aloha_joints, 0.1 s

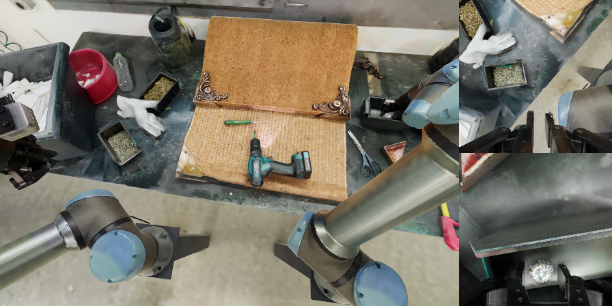R joints 54 -59 106 -148 -86 -19, 601 -557 19, 20 -5 -98, 29 96 1, 42. L joints 50 -146 110 -56 -76 -164, 185 413 394, 17 17 -97, -80 -56 -24, 16. Camera 85 3 767, 36 9 -93, 11 -99 -6
[0.881, -2.541, 1.914, -0.978, -1.323, -2.854, 0.18, 0.938, -1.038, 1.851, -2.591, -1.506, -0.324, 0.48]

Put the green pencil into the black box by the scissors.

[0.881, -2.541, 1.914, -0.978, -1.323, -2.854, 0.18, 0.938, -1.057, 1.846, -2.567, -1.506, -0.324, 0.46]
